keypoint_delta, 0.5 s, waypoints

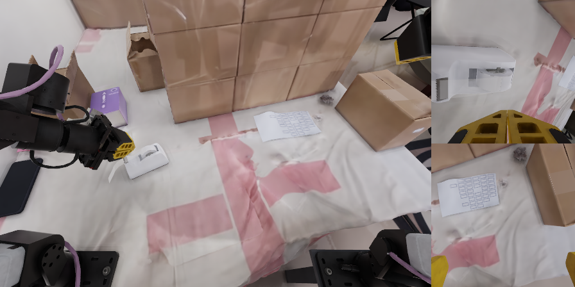R 357 156 295, 0 88 48, 100 0 -2, 94. L -207 353 258, 50 77 40, 57 -64 52, 0. Camera 462, 0 80 60, 100 0 0

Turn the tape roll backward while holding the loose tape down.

L540507526489500510490500509
